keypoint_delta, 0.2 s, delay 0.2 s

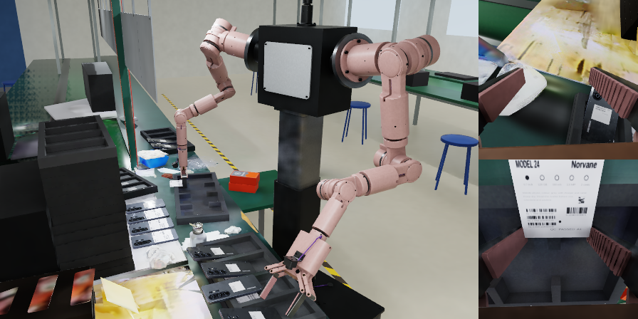R -269 822 1898, 1 100 0, -16 0 99, 77. L 81 657 799, -56 68 -48, -64 2 77, 81. Base. Camera 849, 0 34 94, 100 0 0

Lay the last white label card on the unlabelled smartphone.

R501482497501500509504500490 L500500500500500500500500500 B500500500
